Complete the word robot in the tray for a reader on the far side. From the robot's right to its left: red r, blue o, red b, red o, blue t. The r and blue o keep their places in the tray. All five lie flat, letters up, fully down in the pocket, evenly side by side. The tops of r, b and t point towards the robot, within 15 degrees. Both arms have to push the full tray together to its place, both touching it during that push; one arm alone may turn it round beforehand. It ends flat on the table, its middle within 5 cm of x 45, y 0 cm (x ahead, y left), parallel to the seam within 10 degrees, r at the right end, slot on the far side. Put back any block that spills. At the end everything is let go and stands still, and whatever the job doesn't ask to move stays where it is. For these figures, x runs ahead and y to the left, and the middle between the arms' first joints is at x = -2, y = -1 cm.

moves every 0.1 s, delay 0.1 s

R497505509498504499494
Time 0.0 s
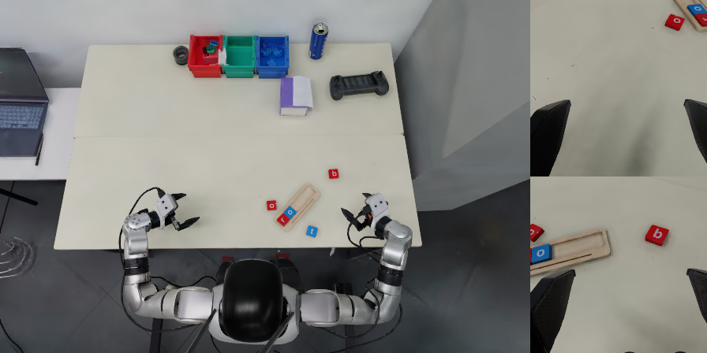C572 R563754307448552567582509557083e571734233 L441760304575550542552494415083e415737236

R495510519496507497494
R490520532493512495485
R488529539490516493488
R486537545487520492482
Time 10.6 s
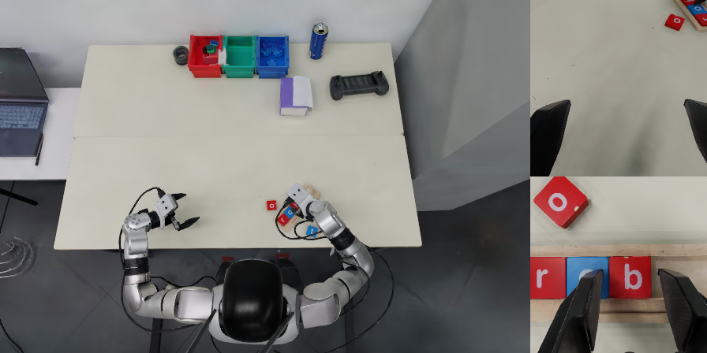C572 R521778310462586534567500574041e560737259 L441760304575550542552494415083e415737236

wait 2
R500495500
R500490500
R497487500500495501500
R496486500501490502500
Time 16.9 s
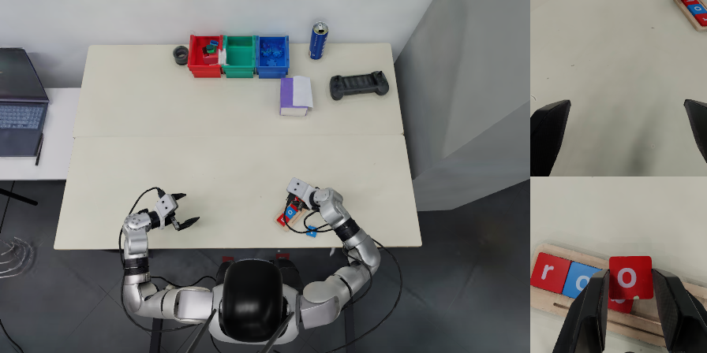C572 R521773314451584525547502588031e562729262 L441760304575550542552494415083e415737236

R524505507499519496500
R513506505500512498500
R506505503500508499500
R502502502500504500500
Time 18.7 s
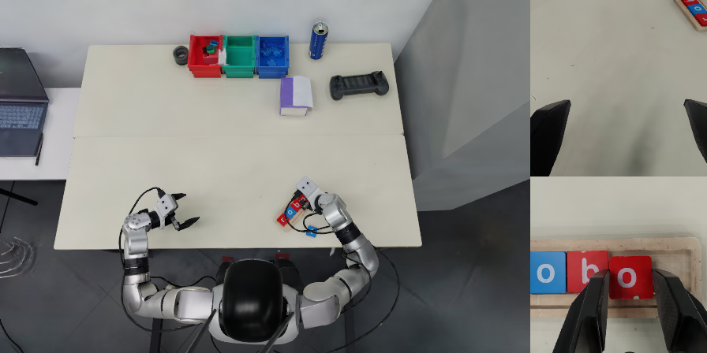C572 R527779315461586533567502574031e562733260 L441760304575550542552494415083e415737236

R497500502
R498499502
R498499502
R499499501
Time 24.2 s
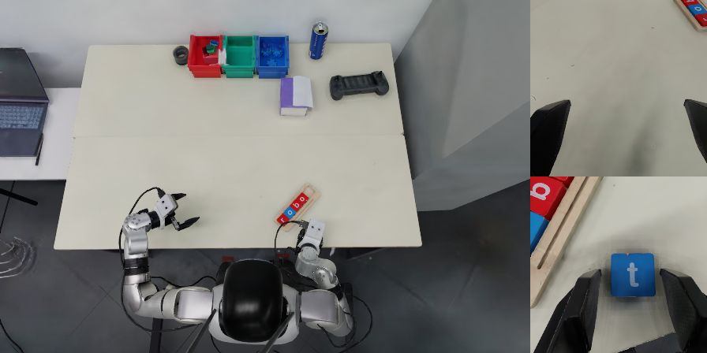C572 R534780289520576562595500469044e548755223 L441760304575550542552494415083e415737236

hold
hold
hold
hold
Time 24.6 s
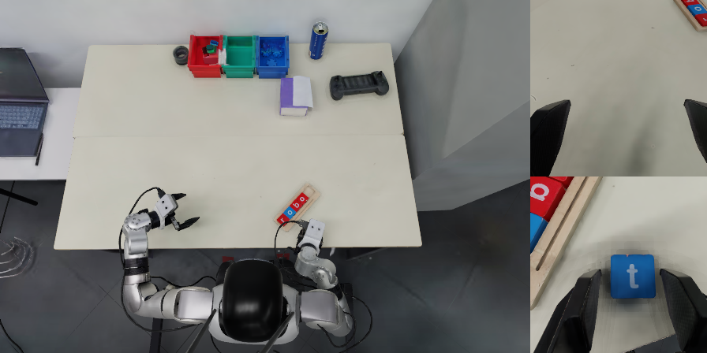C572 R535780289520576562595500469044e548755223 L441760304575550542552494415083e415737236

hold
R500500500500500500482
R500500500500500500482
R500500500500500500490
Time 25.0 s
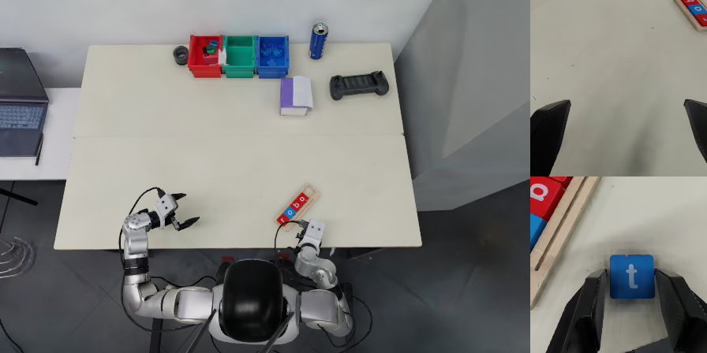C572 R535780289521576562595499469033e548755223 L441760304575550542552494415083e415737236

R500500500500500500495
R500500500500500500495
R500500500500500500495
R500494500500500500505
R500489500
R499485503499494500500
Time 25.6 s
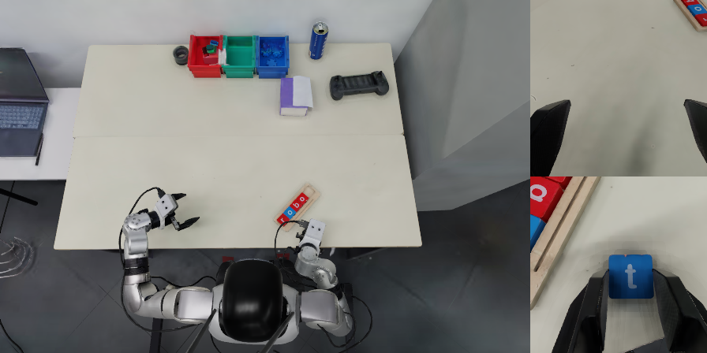C572 R535780289521576562595499469031e549754223 L441760304575550542552494415083e415737236

R498485507498489500500
R498486516497480499500
R498489522495475499500
R498492528494471499500
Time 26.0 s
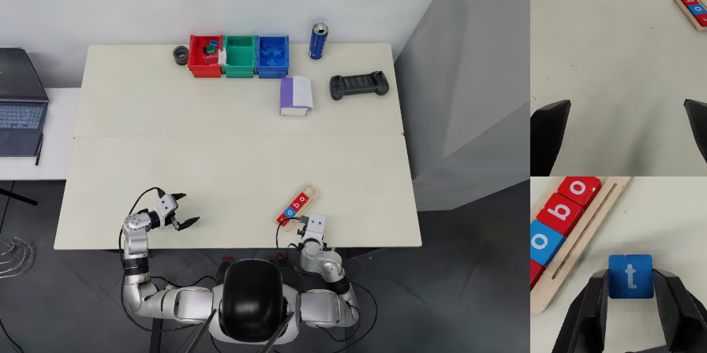C572 R535774293512576564599497485031e554752231 L441760304575550542552494415083e415737236

R497495530493469500500
R498498532493468500500e519468541
R501499533492469499500e515465539
R505502534493470497500
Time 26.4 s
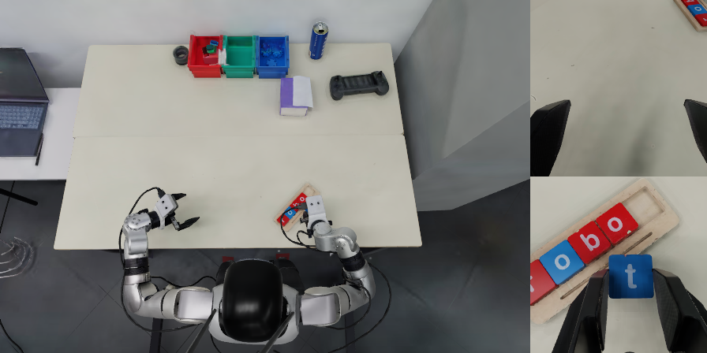C572 R532771305487580559597497525031e563742246 L441760304575550542552494415083e415737236

R504505534493470497500
R508507532495473496500
R508508531496475497500
R507509523497481498500
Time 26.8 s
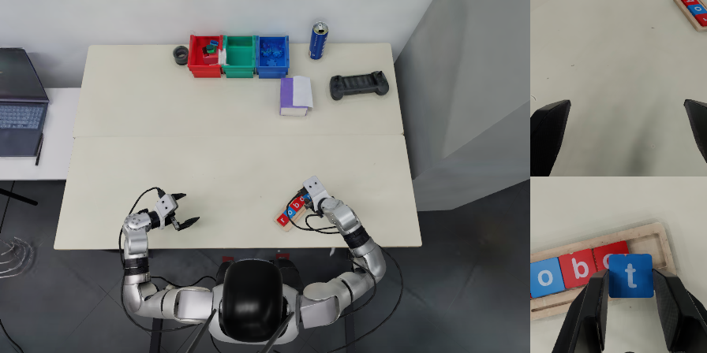C572 R532773316468584543580500560031e565730258 L441760304575550542552494415083e415737236

R509508519499485497500
R506504512500491499500
R505499511502495499500
R505497508
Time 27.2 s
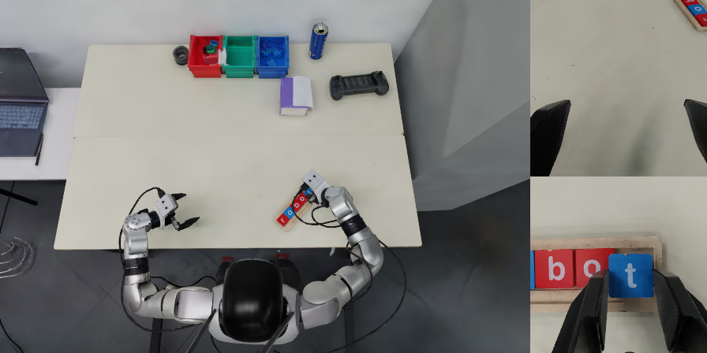C572 R533777320462586533567502574031e563726263 L441760304575550542552494415083e415737236

R504497506
R504496506
R504496506
R504496506
R504496505
R504496505
R504496506
R505497505
R505498503500502500500
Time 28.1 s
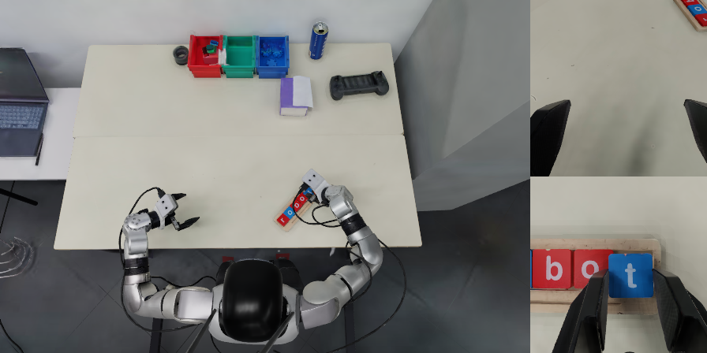C572 R533777320461586532566501575031e563726264 L441760304575550542552494415083e415737236

R504500502
R503502501
R503503501
R503504501
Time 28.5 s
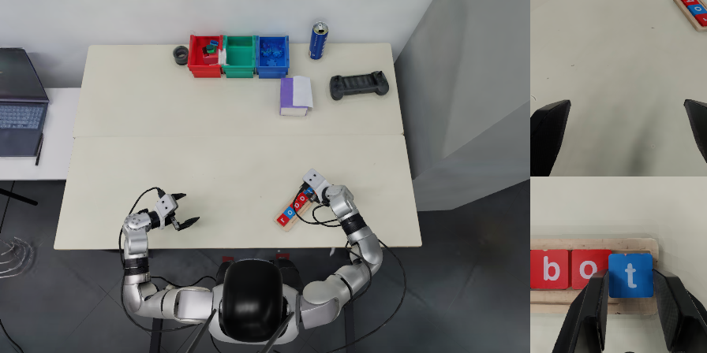C572 R533777321461586532566502575031e563726264 L441760304575550542552494415083e415737236

R502504500
R502504500
R501504499
R501505499
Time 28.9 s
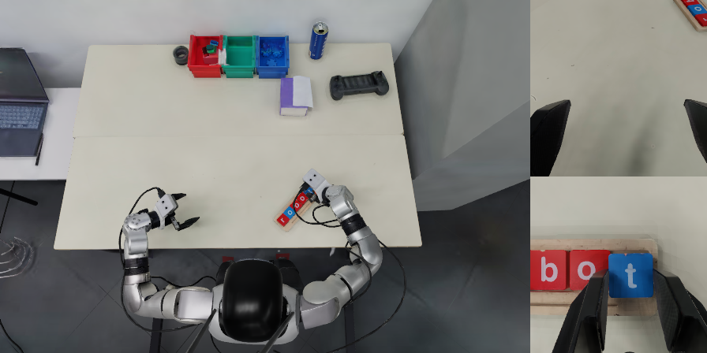C572 R533778321461586533566501575031e563726264 L441760304575550542552494415083e415737236

R500505499
R499505499
R499504500
R498504500
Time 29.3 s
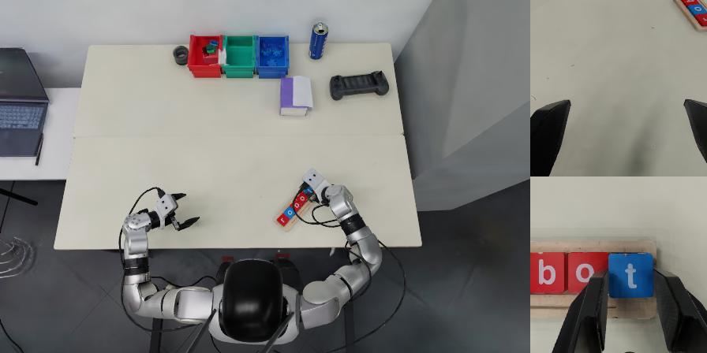C572 R533778321462586534567500575031e562727264 L441760304575550542552494415083e415737236

R498500501
R497499501
R498499501
R498499501
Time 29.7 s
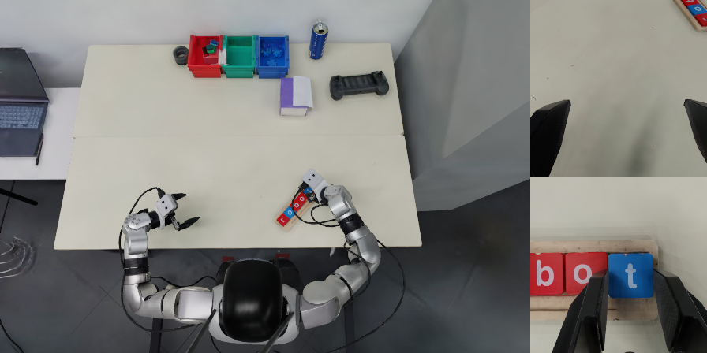C572 R533779321462586533567501574031e562727264 L441760304575550542552494415083e415737236

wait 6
R498499500
R497499500
R497499500
R497499500
R497499500
R497499500
R497499500
R497499500
R497499500
R497499500
R497498500
R497497501
R497498501
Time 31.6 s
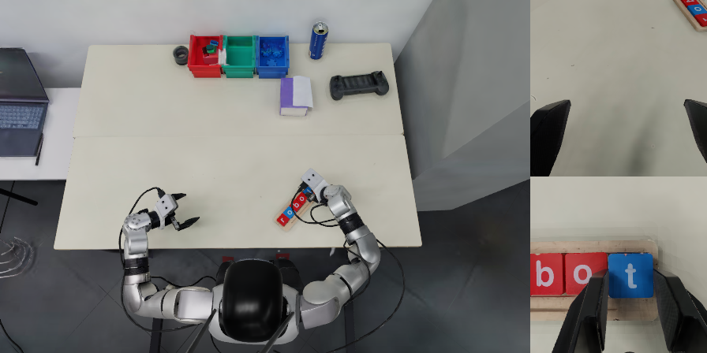C572 R532779322463587533567500574031e562727264 L441760304575550542552494415083e415737236

R498498501
R498498501
R498498501
R498498501
R498498501
R498498501
R498498501
R498496501
R497494501
R497494501
R498495501
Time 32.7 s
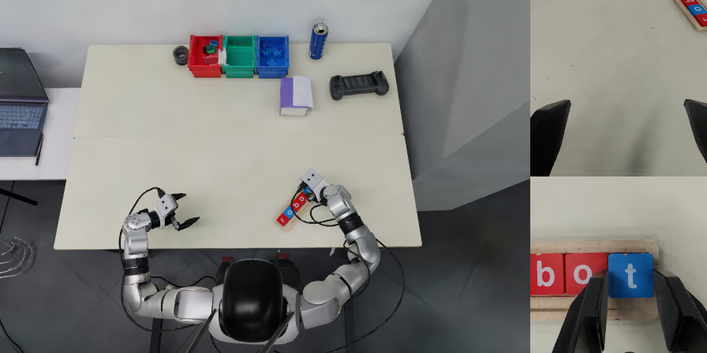C572 R532779321463587533567501574031e562727265 L441760304575550542552494415083e415737236

R498495502
R498495502
R499495502
R499495502
R499496502
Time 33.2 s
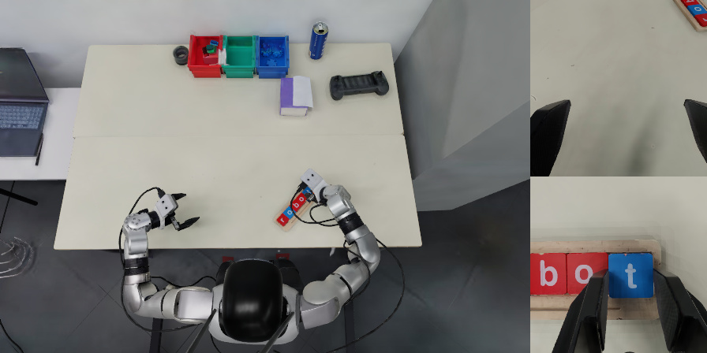C572 R532779321463587532567501574031e562727265 L441760304575550542552494415083e415737236

R500497502
R501498502
R500498501
R500499501
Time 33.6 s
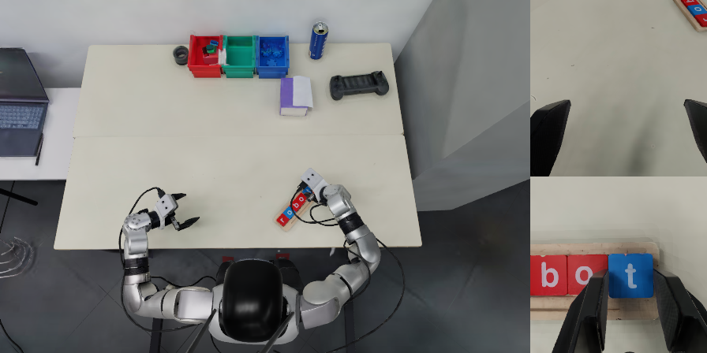C572 R532778321462587533567501574031e562726265 L441760304575550542552494415083e415737236

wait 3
R500501501
R500503501
R499503501
R498503500
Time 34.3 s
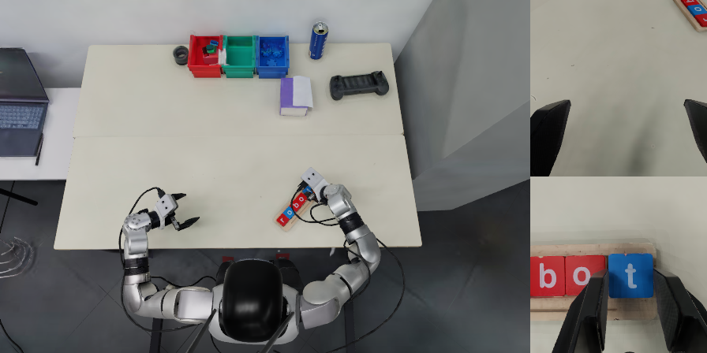C572 R532778322462586533567501574031e562726265 L441760304575550542552494415083e415737236

R498503499
R499503499
R499503499
R499502499
R500502499
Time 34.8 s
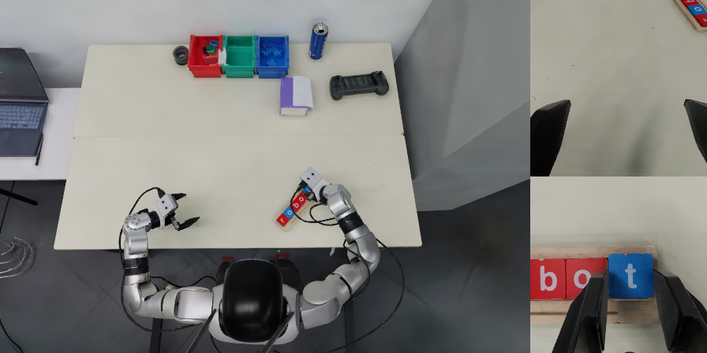C572 R531778322462586533567501574031e561727265 L441760304575550542552494415083e415737236

hold
hold
hold
R502501498
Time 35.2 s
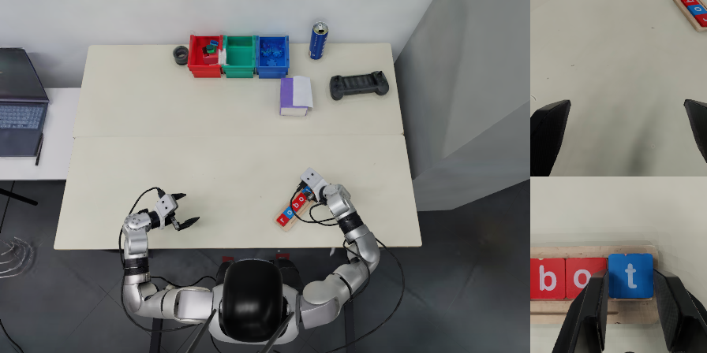C572 R532778322462586533567501574031e561727265 L441760304575550542552494415083e415737236

R503501497
R503501498
R503502498
R503501499
R503501499
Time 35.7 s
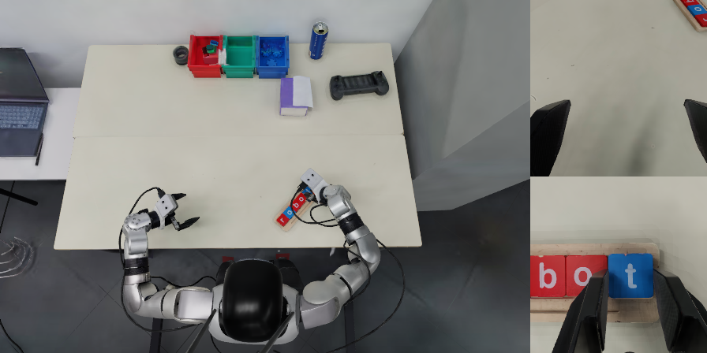C572 R532779322462586533567501575031e562727264 L441760304575550542552494415083e415737236

R503501498
R503501499
R502501499
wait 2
R499500501
R497499502
R497499501
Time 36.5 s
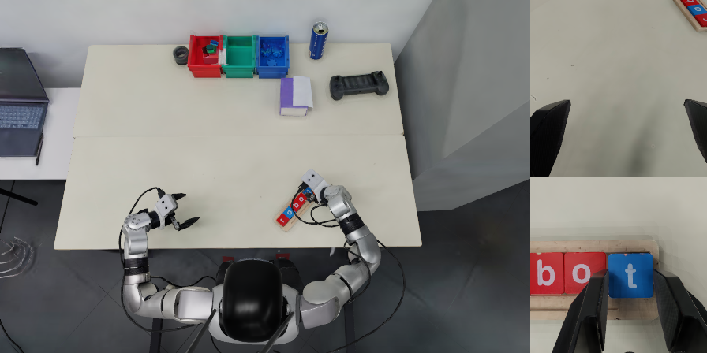C572 R532779321462586533567501574031e562727264 L441760304575550542552494415083e415737236

R497499501
R496499501
R497499501
R497499501
R497499501
R497499501
R498499500
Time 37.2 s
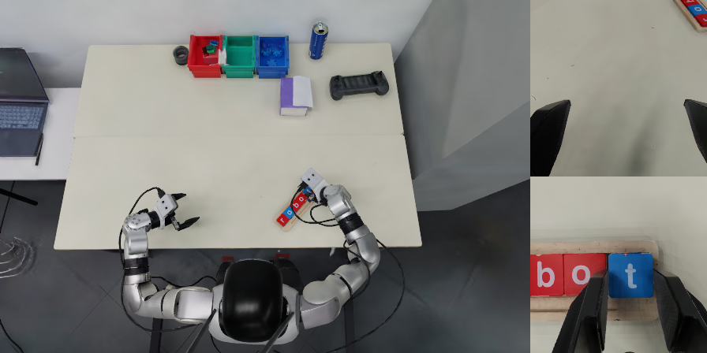C572 R532779321462587533567501574031e562727264 L441760304575550542552494415083e415737236

hold
hold
hold
R500500500500500500514 L502501500498506504500
R500499501500500500509 L503501499495512509500
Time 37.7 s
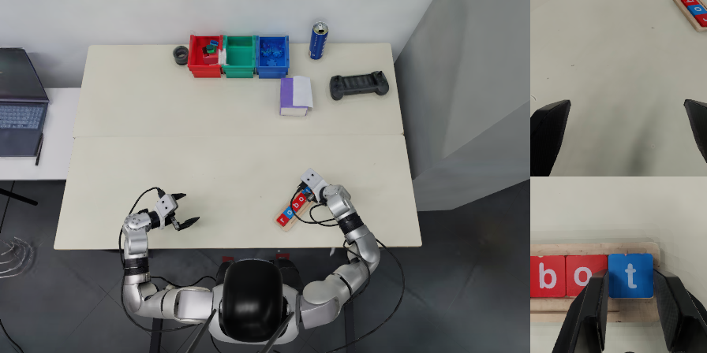C572 R532779321462586533567501574033e562727265 L441759305576551542551494414083e415736238

R500495500 L507504498493522517500
R500490500 L510508496491528522500
R502483497502502502500 L514511494492533527500e498473537
R504477496504505504500 L516514493492535531500e503474537
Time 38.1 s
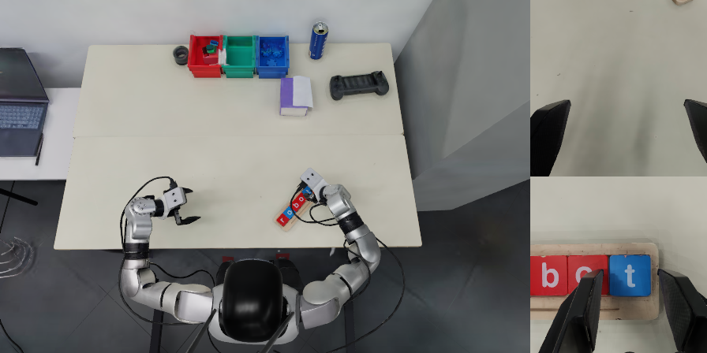C572 R532777321463587533567501574040e563726264 L445758305572567519526499404083e414731247

R512473486507508507507 L519516492495537532500
R518471477509510509507 L522517492498537532500
R520471473511510510506 L523515493503538532500
R515470476513508510500 L524512496507538532500
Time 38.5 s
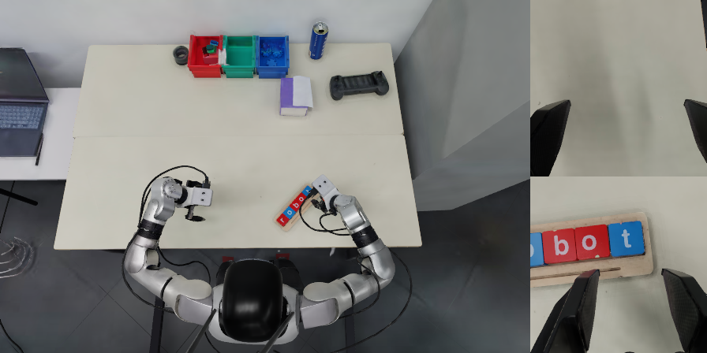C572 R539771314463583542575501566047e570723253 L453761304544589492481501402083e418724260

R511474482512506509500 L528512497511539529500
R508476489511505508500 L530512498513540527500
R503481497509503506500 L535511500514542521500
R503485500507502504500 L539510502514544516500
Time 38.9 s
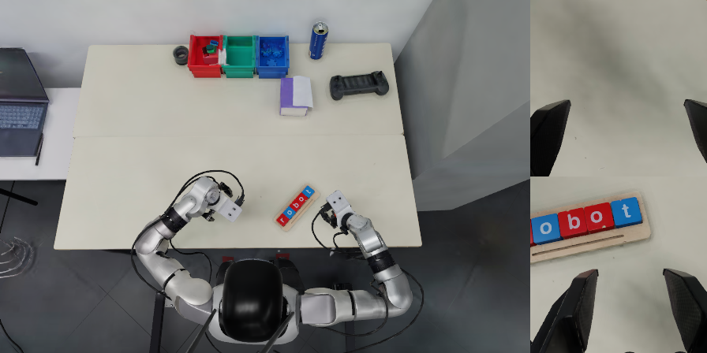C572 R545766305460575553581501559048e575717238 L465764302509599494436501424083e425719271

R501490503504501502500 L544509503514546512500e530492524
R502495502e500502497 L546507505516546510500e532488523
R501498501e500504498 L549509505515547507500
R503500500 L552512504513547505500
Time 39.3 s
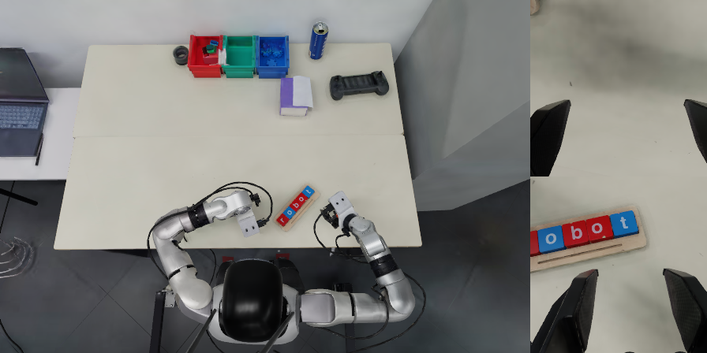C572 R544762305459571557581500558048e575716236 L482767302498599511404501472083e437717279

R503501499 L555510507513547502500
R503502499 L556509508512547500500e543491512
R502501500 L552509508511543499500e541491508
L546510507509538500500
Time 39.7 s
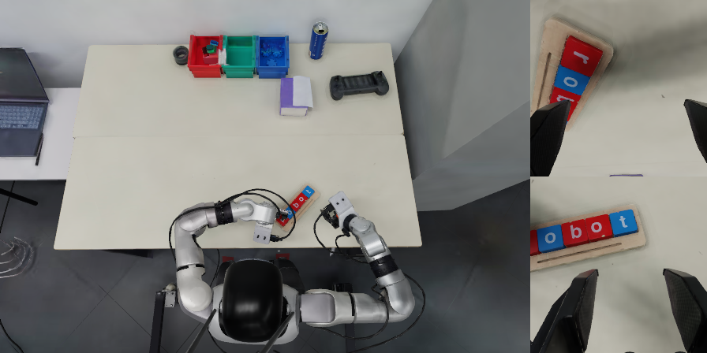C572 R545762305459572557581500558048e575716236 L506771301512596524407502538083e452716283

L535510507507529500500
L527508508506523499500
L516505508505515500500
L510503507504510500500
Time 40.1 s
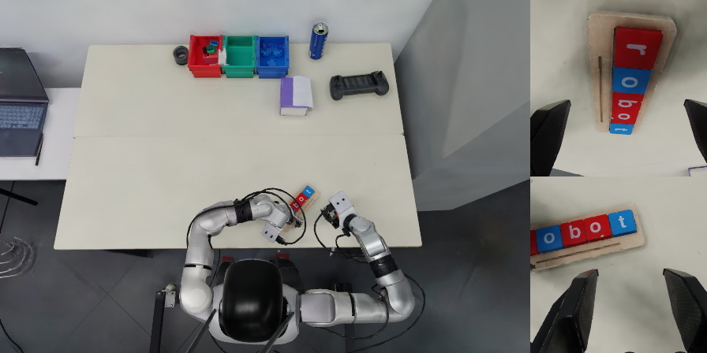C572 R545762305460572557582500558048e575717236 L516774301521595523422502563083e462715284

L504501506503504500500
L502499506503502500500
L501498504
L501498504
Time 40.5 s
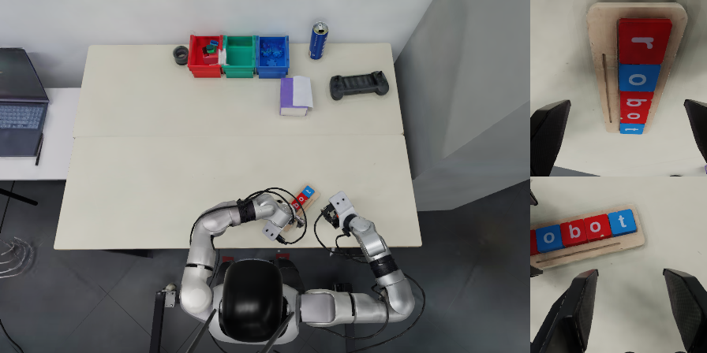C572 R545762305460572557582500558048e575717236 L518775301523595523426502567083e464715283

L501498504
L501498505
L501498503
L500498502
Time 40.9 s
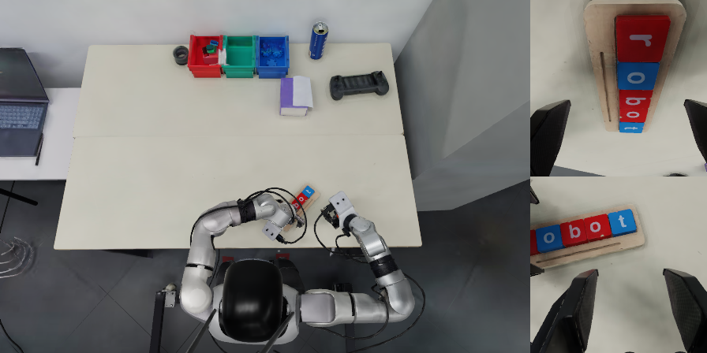C572 R545762305460572557582500558048e575717236 L518775302523594524426501568083e464715283

hold
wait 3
L501507502
L502512504
L502515504
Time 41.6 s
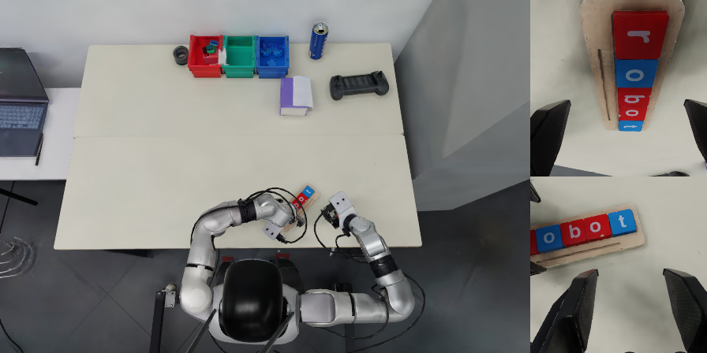C572 R545762305460572557582500558048e575717236 L518776303523594525427500568083e465715283

L500513503
L500511501
L500510500
L500510499
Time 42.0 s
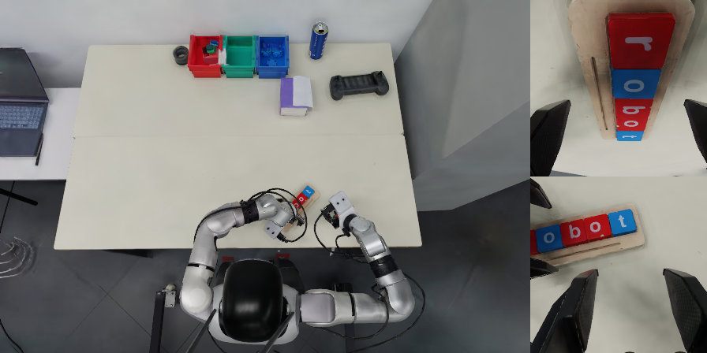C572 R545762305460572557582500558048e575717236 L519780304523594525427500568083e466717283

L499510499
L499509499499500501493
L500508499499500501493
L500506499
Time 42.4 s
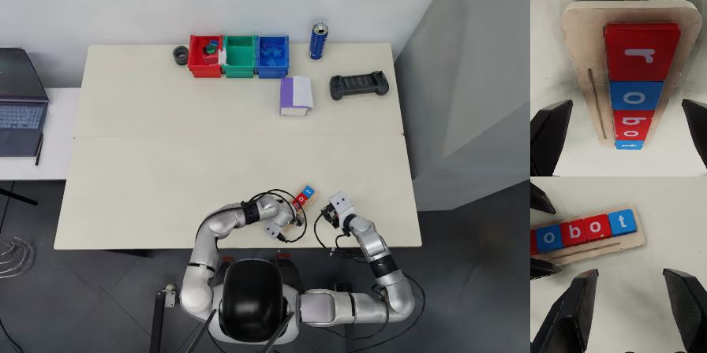C572 R545762305460572557582500558048e575717236 L519782304523594525426500568078e467718282

L499504498
L499503498
L499503497
L499503497
L499503497
